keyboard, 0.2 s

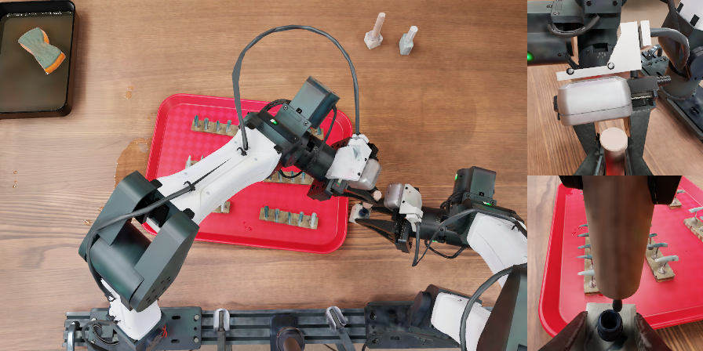R 182 809 173, -88 40 27, 31 6 95, 28. L 171 722 186, 82 37 -43, -45 -4 -89, 13. Camera 891, 0 96 29, 100 0 0

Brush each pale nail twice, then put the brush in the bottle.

R> x28 L> r1 x13
